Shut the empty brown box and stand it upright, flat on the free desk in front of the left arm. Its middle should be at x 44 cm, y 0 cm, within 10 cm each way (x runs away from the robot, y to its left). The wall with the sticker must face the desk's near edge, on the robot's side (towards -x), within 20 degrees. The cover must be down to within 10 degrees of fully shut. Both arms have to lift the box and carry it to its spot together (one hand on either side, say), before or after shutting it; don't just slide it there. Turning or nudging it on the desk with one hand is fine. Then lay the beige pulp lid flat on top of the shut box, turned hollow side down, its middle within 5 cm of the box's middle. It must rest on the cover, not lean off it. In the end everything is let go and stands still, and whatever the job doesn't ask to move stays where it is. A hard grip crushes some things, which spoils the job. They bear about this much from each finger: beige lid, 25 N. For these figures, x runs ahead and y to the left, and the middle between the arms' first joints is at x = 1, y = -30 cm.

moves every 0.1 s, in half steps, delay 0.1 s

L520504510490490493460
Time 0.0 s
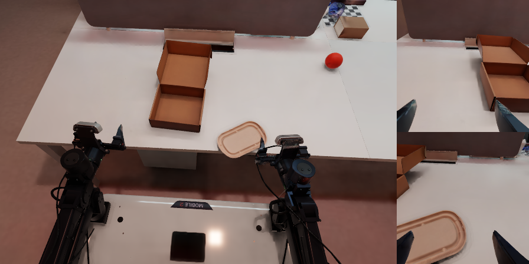C560 R572676345494523597600500507088 L431669354515510598599494485088

L541506518479480486460
L543496525476468481473
L534486528479460478492
L536490529480462474500
L538494527480464474500
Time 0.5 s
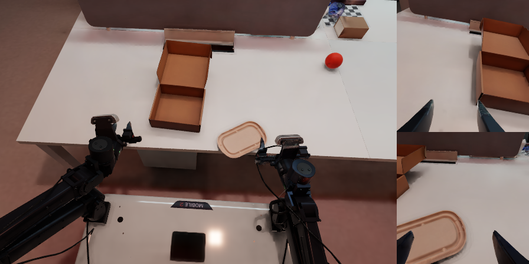C560 R572676345494523597600500507088 L443672359502532595598482504049

L543498525478464475500
L544504523474466476500
L542508520474466476500
L540510520473466478500
L543512518472466480500
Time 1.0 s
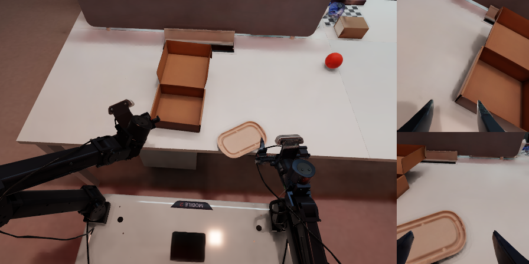C560 R572676345494523597600500507088 L456673365488552585590469532049

L543510518472468480500
L543512516472468480500
L545512517471470479500
L546512515470470481500
L544512514468470481500
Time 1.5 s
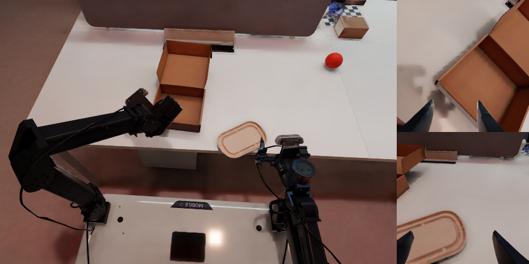C560 R572676345494523597600500507088 L469675371481572567574466558049

L542512512468470481500
L540512511470470481500
L527516506469470483500
L513522499467470483500
L498526493467470483500
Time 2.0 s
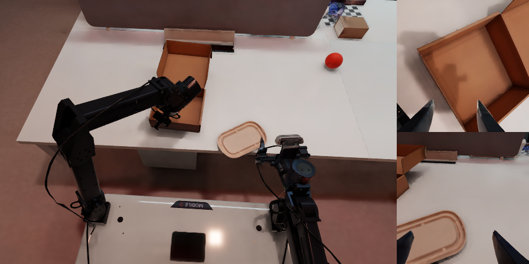C560 R572676345494523597600500507088 L479678375481588544553471580049

L494528490467472483500
L493528488469472483500
L495528488470472481500
L495526488468472481500
L494526490468472481500
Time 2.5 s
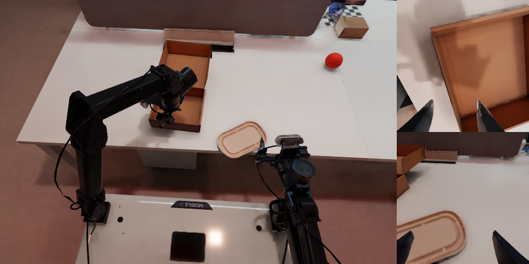C560 R572676345494523597600500507088 L479686375491598516528487595049

L495530488467472483500
L497532489467472483500
L497544489478482490500
L496548491489492495500
L498546493
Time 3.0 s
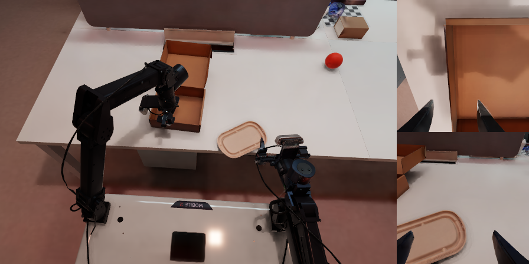C560 R572676345494523597600500507088 L479695374499600500513500599049

L499526496
L497520497499498502486
L495520496498498501486
L495524495498498501492
L495520495
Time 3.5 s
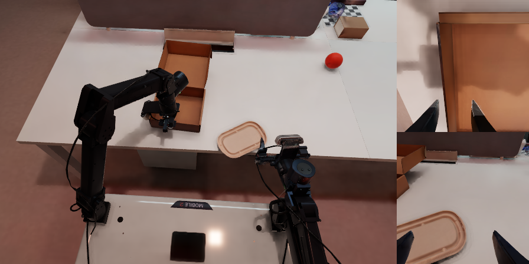C560 R572676345494523597600500507088 L479701374500600500513500599036

L495516496
L495516496
L493516494
L493516494
L495510495
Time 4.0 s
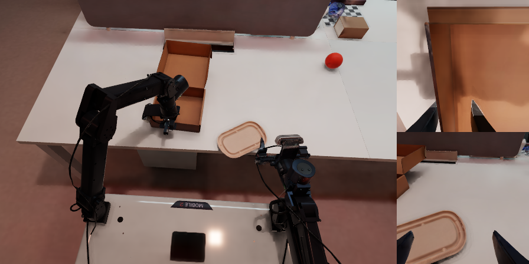C560 R572676345494523597600500507088 L479705374500600500513500599036

L495506495
L493502494
L494500492
L494500492
L493500494
L493500494
L493500494
L493500494
L494500492
L494500492
L495498495
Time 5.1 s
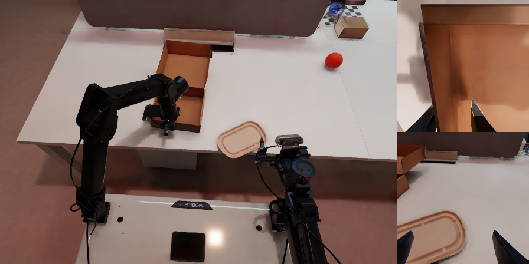C560 R572676345494523597600500507088 L479706374500600500513500599036

L495498495
L495498495
L495498495
L495498495
L495498495
L495498495
L495498495
L495498495
L497498497
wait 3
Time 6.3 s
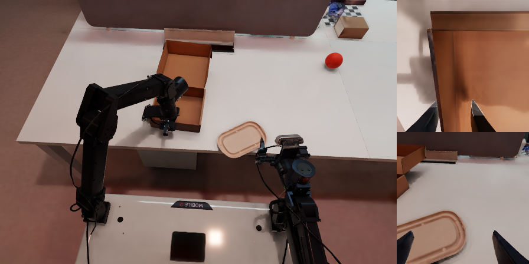C560 R572676345494523597600500507088 L479706373500600499513501599036

hold
L500498500500500500464
L500498500500500500464
L500500500500500500478
hold
hold
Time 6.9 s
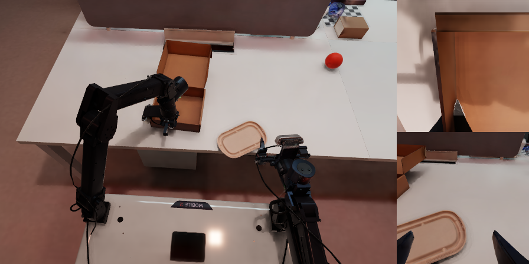C560 R572676345494523597600500507088 L479706373500600499513501599002

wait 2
R473494507493486496460 L488498505500516500499
R445486512488470492460 L476498510500532500499
R429472515489460489474 L469496514500542500499
R427466517491460489493 L471496513499546502499
R427470517491460489500 L473498515499548502499
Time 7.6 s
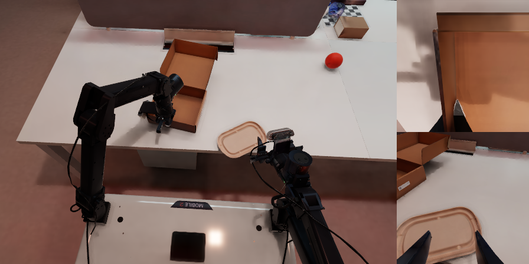C560 R560675348476535590596496527049 L474705376500600500531500595002

R427470517491460489500 L473498515499550502499
R427472515489458489500 L474500520500548500499
R425472514489458489500 L475500524500548500499
R426478512487458488500 L480502528500548500499
R426480511487458488500 L482502526500548500499
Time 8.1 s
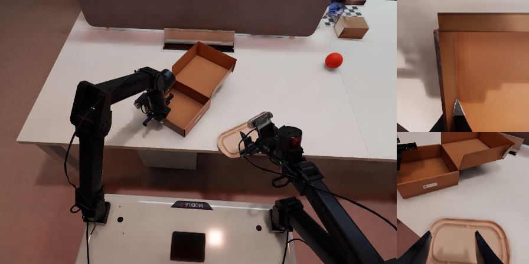C560 R543670352453548574582493557049 L468705381499600499562501578002

R427478509486458490500 L484502529500546500499
R427480509484458489500 L486500529500546500499
R429480509484458489500 L488502530500548500499
R429482507484458489500 L489502530500548500499
R428482505484456489500 L491502531498548499499
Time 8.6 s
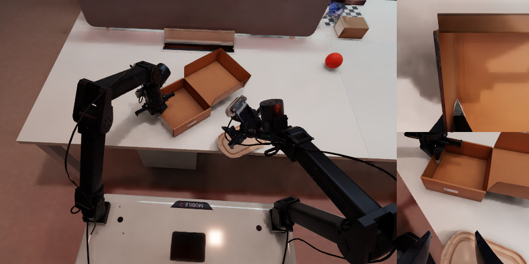C560 R526666356438561549560496580049 L465705387500600499585501553002

R428484505484456489500 L493500531498546499499
R429502509487458488500 L496500530500544500499
R432518512491460487500 L498502529500544500499
R452520507494472490500 L498502520500532500499
R454522510496474491500 L501502519500530500499
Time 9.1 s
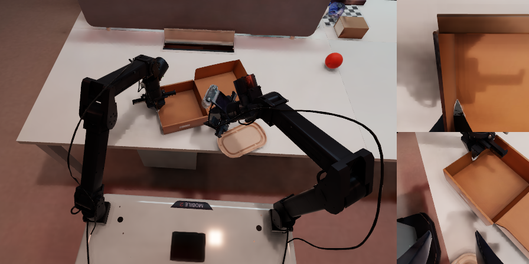C560 R511668360434571524534500594049 L463705394500600499597500525002

R448526516498470491500 L500500521500530500499
R447534518498470491500 L502500523500530500499
R446536514496470491500 L501500513500520500499
R444532515496470491500 L501500504500510500499
R448530515498472491500
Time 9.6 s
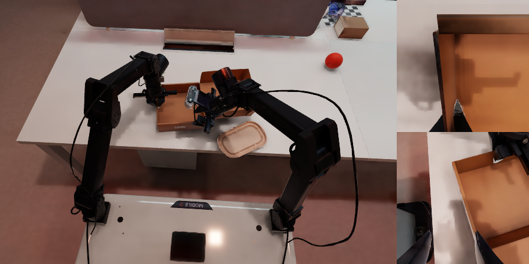C560 R498677366437577509514499599049 L463705398500600499600500510002

R469518506497480495500
R476512504497484497500
R474510503497484497500
R474514503497484497500
R478512498497486497500
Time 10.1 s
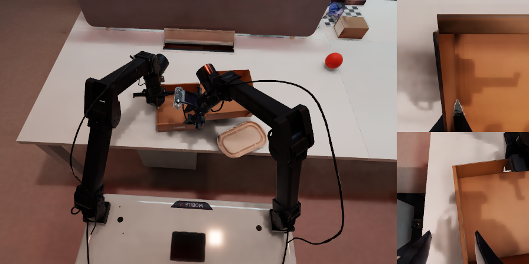C560 R491682369441581501501500600049 L463705398500600499600500509002

R484506500498488499500
R486502498498490499500
R486502498498492499500
R487502496496492499500
R488504499496492499500
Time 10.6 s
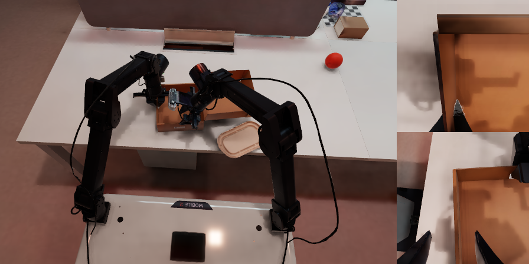C560 R488685370443582497495500600049 L463705398500600499600500509002

R490502497496492499500
R495498495498494501500
R498494491
R498494493
R498494493
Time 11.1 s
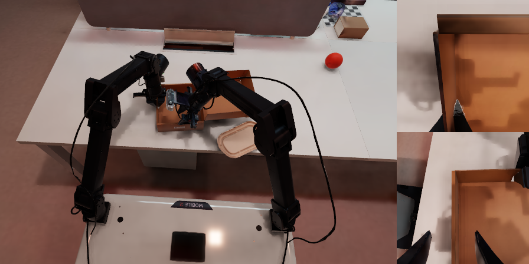C560 R487686371444582495492501600049 L464705398500600499600500509002

R498492493
R498492493
R498492493
R498492493
R498492493
R498492493
R498494493
R498492493
R500494494
R500494494
R500494494
R500494494
R500494494
R499494496
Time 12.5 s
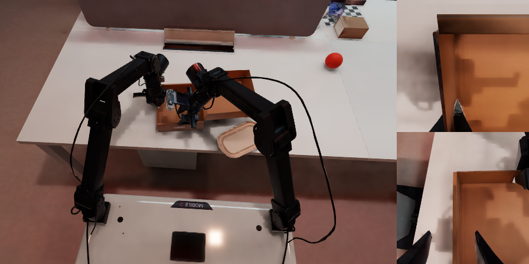C560 R487686370443582494492501600049 L464705398500600499600500509002

R501496498
hold
hold
R499496498
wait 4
R490524499500500500482
R483546501500498500482
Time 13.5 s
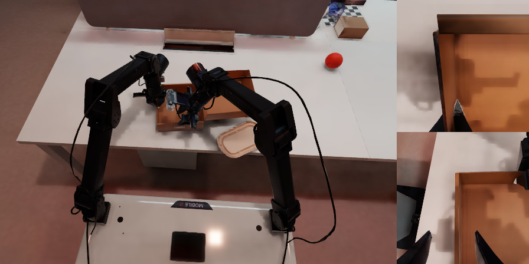C560 R486686370443582494491501600042 L464705398500600499600500509002

R479554502501498498489
R484546504
R492538506
R498534508
R500536506
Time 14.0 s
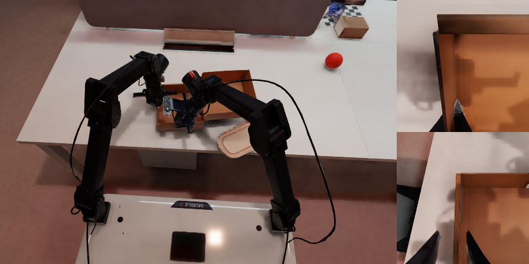C560 R483694369443582493489501599031 L464705398500600499600500509002

R501532504
R501528504
R500526506
R500526506
R503526505
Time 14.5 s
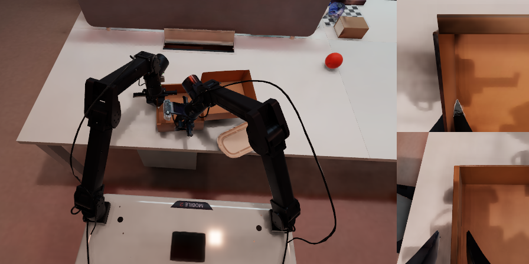C560 R483699369442582493489501599031 L464705398500600499600500509002

R503522505
R503516505
R501512504
R501510502
R503510505
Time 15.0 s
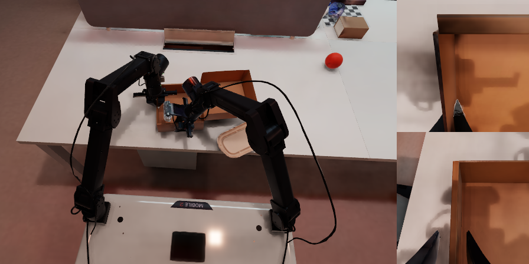C560 R483700369442581493489501599031 L464705398500600499600500509002

R503510505
R503510505
R503510505
R503510505
R501508502
R501506502
R503506505
R503506505
R501506502
R501506502
R503506503
R503506505
R503506503
R501506502
R501506502
R503506505
R503506505
R503506503
R501506502
R501506502
R503506505
R503506505501502498469
R501506502501502498469
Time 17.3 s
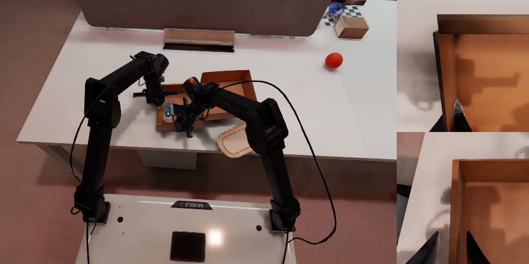C560 R483701369443582493489501599018 L464705398500600499600500509002

R501506502501500498483
R504506499499500498495
R504506499499500498495
R502506499499500498495
R502492499 L499486502
R502476499 L500470500
R491464495499502498495 L488458499
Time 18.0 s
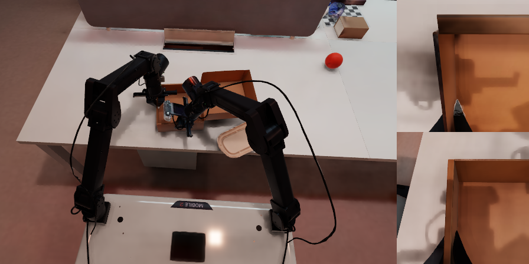C560 R483699370442582494490500599006 L463704398500600498600500509002

R480458490 L474452495500502500499
R452466485499506498495 L455460489500506500499
R435476482498508499495 L439468489500508500499
R433488481498508499495 L437480488500508500499
R431498481496508499495 L437490488502510501499
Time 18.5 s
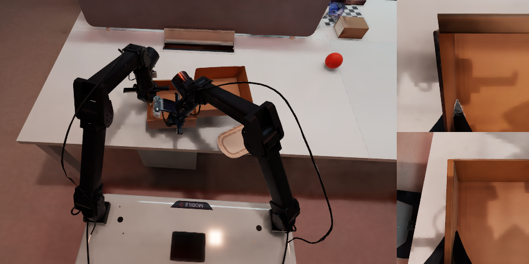C560 R472692368442582496493500600006 L453697395499600497600501506002

R428502482498508499495 L438492491504510499499
R434504484499508498495 L441494494504510499499
R433504485499508498495 L441494494502512499499
R430504484499510498495 L440494493502512499499
R435504482498508499495 L442494492502510499499
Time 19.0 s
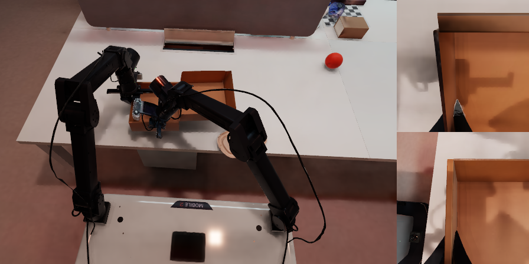C560 R455691364443582499499500600006 L438697393500600497600501501002

R435514482499508498495 L443502490502510499499
R438520483499508498495 L446508493502510499499
R444522484499508498495 L450512492502510499499
R461518489499506498495 L466506495502508499499
R473522492 L476508497504506499499
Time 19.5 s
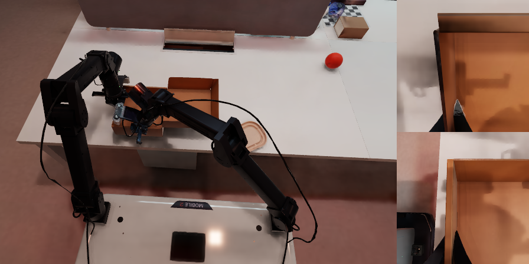C560 R441694361442582502504500600006 L425699390499600496600501496002

R481526493 L484512500504506499499
R483526493 L487514501502506499499
R487522496499504498495 L489510501502506499499
R491520495 L494508500
R495522495 L498510499
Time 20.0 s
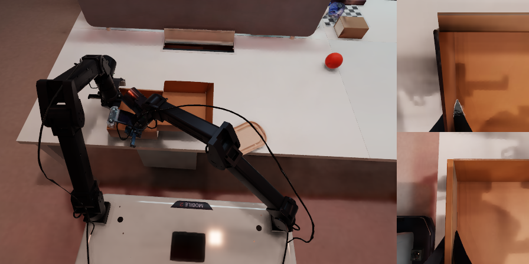C560 R437698360442582503505500600006 L422703390499600497600501495002

R501524498 L501512502
R501526498 L501514502
R503526497 L504514501
R503520497 L504510501
R504514495 L503506497
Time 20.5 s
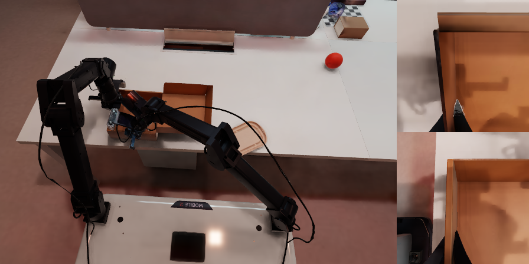C560 R436700361442581505506498600006 L421705391499600499600501494002

R504512493 L504504495
R504512493495500496495 L504504495
R504512493 L503504497
R504512493 L501504496
R504512493 L501502496
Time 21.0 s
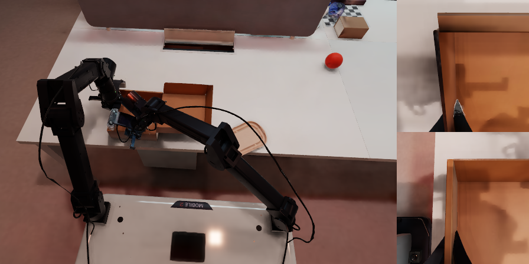C560 R436701360443582505506498600006 L422705390500600499600500494002

R504512493 L501502496
R504512493 L501504496
R504512493 L501502496
R502512492 L501502496
R502512492 L501504496
R504512493 L501502496
R504512493 L501502496
R504512493 L501502496
R504512493 L501502496
R502512492 L501504496
R504512493 L501502496
R504512493 L501502496
R502512492 L501502496
R504512493 L501502496
R504512493 L501502496
R504512493 L501502496
R502512492 L501502496
R502512492 L501502496
R504512493
R502510492494500498522
R502510492494500498522
R503510497496500499516
R502508501
R499506502
R497500503
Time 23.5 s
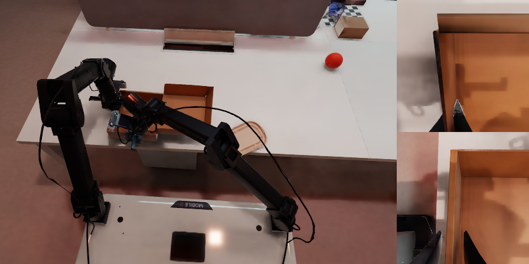C560 R437702359444583502505502600026 L422705390500600498600500492002

R497498503
R518456503
R539414503
R560386507505506512474
R575384515506510522474
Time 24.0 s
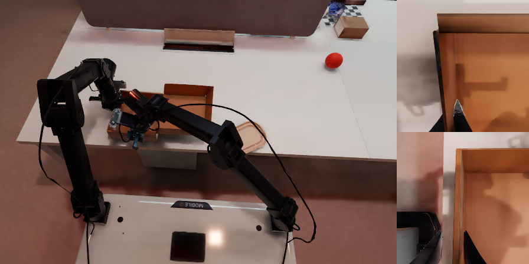C560 R444691358443582502506502600013 L422705390500600498600499493002

R581400523508516531487
R580408525507520535500
R572426526508516531500
R563444526507512527500
R562462524507510521500
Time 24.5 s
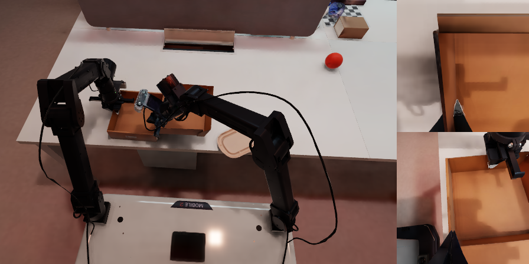C560 R464674362428569512518501598000 L422705390500600498600500493002

R564476522505510518500
R566480525506508516500
R569486528506506514500
R546490521506504510500
R547488519507504510500
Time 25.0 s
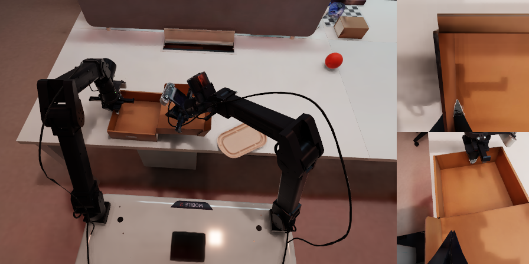C560 R480671367423561518525502597000 L422705390500600498600500493002

R555490518507504510500
R572490524507506512500
R550490522507504510500
R547490519507502510500
R555490520507502510500
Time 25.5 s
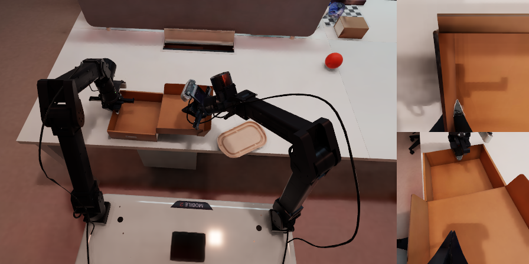C560 R493671370420555522528502596000 L422705390500600498600500493002

R572492524507506510500
R548492520506504508500
R547492517506502508500
R557492518506502510500
R575494523507506512500
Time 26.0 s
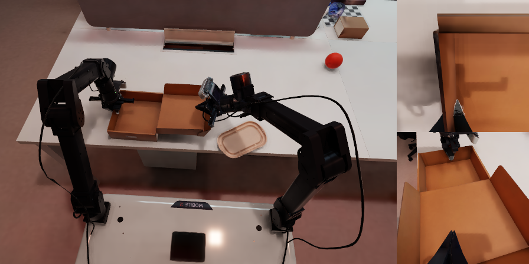C560 R508670374417549527532503595000 L422705390500600498600500493002

R550494516506504508500
R542510514508502508500
R548528515507504510500
R541526516506504510500
R515540513506502508500
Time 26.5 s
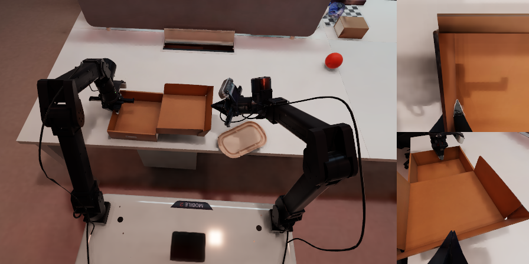C560 R521674378416543532537503593000 L422705390500600498600500493002

R496556507507500506500
R495570505505502505500
R496546507505502504500
R495534509505502504500
R496532507505502504500
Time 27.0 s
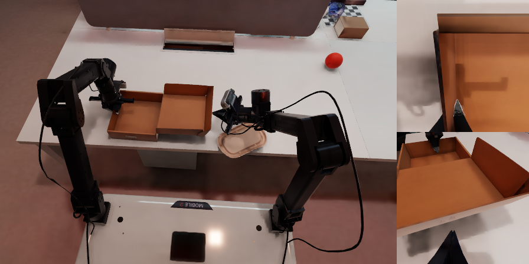C560 R520686378414539534537501593000 L422705390500600498600500493002

R495538503
R496530505503502503500
R496522507
R498518506
R499516504501502502500
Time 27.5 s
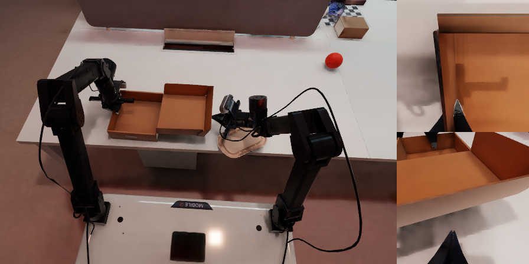C560 R519693378414537534538501593000 L422705390500600498600500493002

R499518504
R499518504
R499516504
R499512502
R499506502
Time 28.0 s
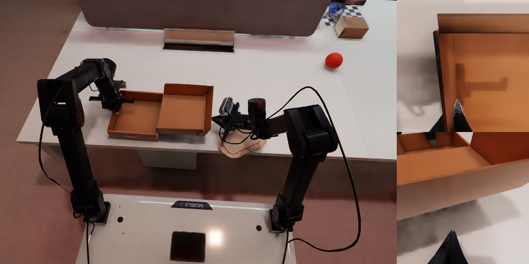C560 R519696378414536535538502592000 L422705390500600498600500493002

hold
hold
hold
hold
hold
hold
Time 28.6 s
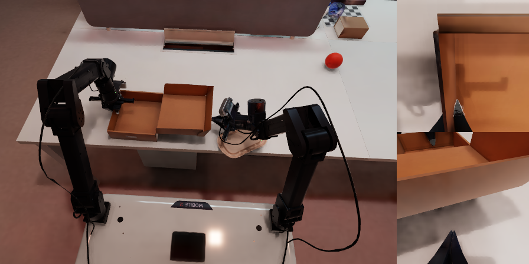C560 R519696378414536535538502592000 L422705390500600498600500493002

hold
R470508502502502501500
R443516505
R451512503
R456506510
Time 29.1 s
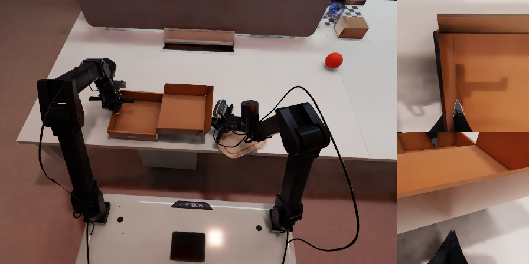C560 R511699377413536534537502593000 L422705390500600498600500493002

R446502514
R454472508
R478440506
R490418507 L504500499
R494442507 L506500500
